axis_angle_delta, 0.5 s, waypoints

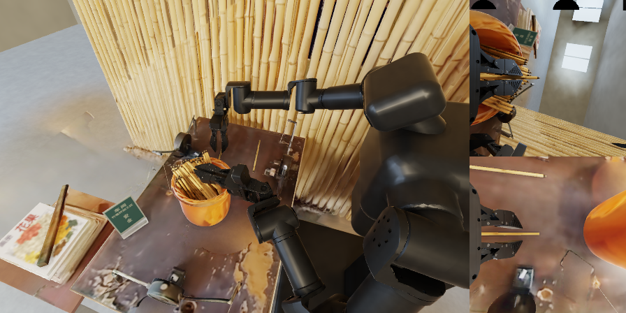R 580 -267 51, -3 18 -98, 99 15 0, 28. L 536 20 224, 99 -10 -12, -7 -98 20, 9. Camera 251 476 840, 22 -66 -72, -95 -32 0

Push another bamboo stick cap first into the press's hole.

right position: -0.1 -0.1 -3.0; gripper: 2.8
left position: 0.0 0.0 0.0; rotation: 0.23 0.14 -0.96 0.1; gripper: 2.1
